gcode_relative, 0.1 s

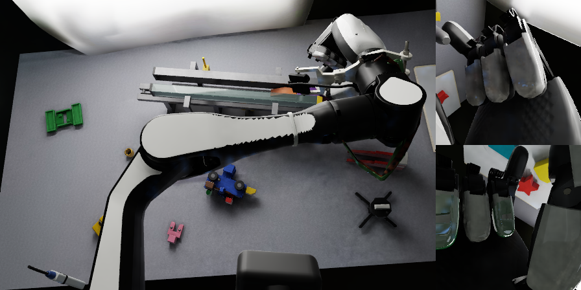R 392 -493 139, -17 30 -94, -88 38 29, 29, tips 48 101 69, 50 47 74, 23 76 8, 36 74 -7, 49 74 -22. L 465 -81 208, -1 2 -100, 100 -6 -1, 10, tips 27 -97 62, 26 -60 64, 13 -81 2, 28 -79 -10, 44 -78 -23. Camera 142 22 852, 28 12 -95, 7 -99 -11

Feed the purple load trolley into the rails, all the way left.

T1 G91 G1 X0.0 Y0.0 Z0.0 A0.0 B0.0 C0.0 S35.1
T2 G91 G1 X0.2 Y2.6 Z0.0 A0.0 B0.0 C0.0 S0.0
